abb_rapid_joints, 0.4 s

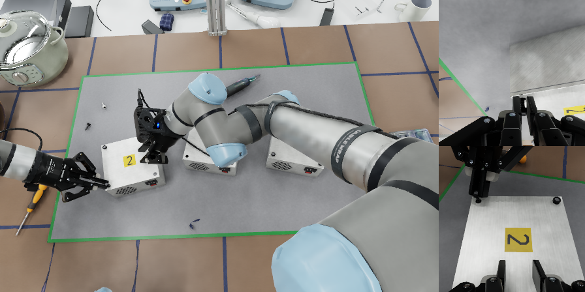R joints 117 -54 94 -143 -49 -74, 484 213 96, -16 66 -74, 97 24 0, 32. L joints -56 -95 -127 -77 59 -41, 402 317 99, -6 -66 -75, 99 -11 2, 10. Camera 180 -21 815, 41 3 -91, -3 -100 -4
T_ROB_R: MoveAbsJ [116.6,-53.6,93.7,-142.8,-48.7,-73.6], vmax, fine, tool0;
T_ROB_R: g_MoveTo 31.9;
T_ROB_L: MoveAbsJ [-55.9,-95.1,-127.3,-76.6,58.8,-41.0], vmax, fine, tool0;
T_ROB_L: g_MoveTo 10.3;

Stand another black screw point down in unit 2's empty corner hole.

T_ROB_R: g_MoveTo 32.0;
T_ROB_L: MoveAbsJ [-56.0,-95.3,-127.0,-76.9,59.0,-40.6], vmax, fine, tool0;
T_ROB_L: g_MoveTo 31.6;
